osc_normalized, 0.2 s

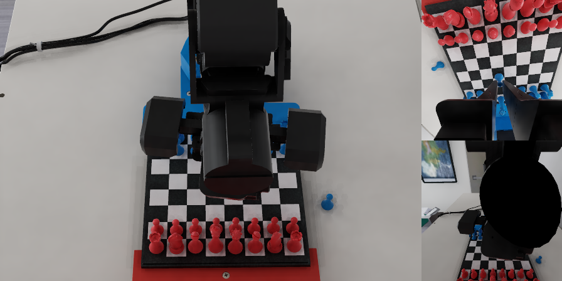R 180 7 58, -13 4 -99, -16 -99 -2, 6. Camera 582 -33 659, -58 2 -81, 3 100 0

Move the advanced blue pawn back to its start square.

[-0.003, 0.000, -0.001, 0.000, 0.000, 0.000, 0.93]
